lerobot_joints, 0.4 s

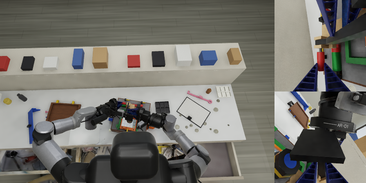R joints -24 -33 37 -77 -142 40 98, 410 11 147, 33 94 -7, 52 -12 84, 16. L joints -65 61 -85 -101 16 15 93, 472 55 133, 50 -62 -60, -68 15 -72, 14. Camera -1 -26 1341, 42 -2 -91, -4 -100 1
{"right_j1.pos": -24.1, "right_j2.pos": -33.4, "right_j3.pos": 36.9, "right_j4.pos": -77.0, "right_j5.pos": -141.7, "right_j6.pos": 39.6, "right_j7.pos": 97.9, "right_grip.pos": 15, "left_j1.pos": -65.2, "left_j2.pos": 60.9, "left_j3.pos": -85.3, "left_j4.pos": -101.5, "left_j5.pos": 15.9, "left_j6.pos": 14.5, "left_j7.pos": 93.3, "left_grip.pos": 14}

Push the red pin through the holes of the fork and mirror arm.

{"right_j1.pos": -24.1, "right_j2.pos": -33.4, "right_j3.pos": 36.9, "right_j4.pos": -77.0, "right_j5.pos": -141.7, "right_j6.pos": 39.7, "right_j7.pos": 97.9, "right_grip.pos": 28, "left_j1.pos": -65.2, "left_j2.pos": 60.9, "left_j3.pos": -85.3, "left_j4.pos": -101.4, "left_j5.pos": 15.8, "left_j6.pos": 14.4, "left_j7.pos": 93.3, "left_grip.pos": 10}
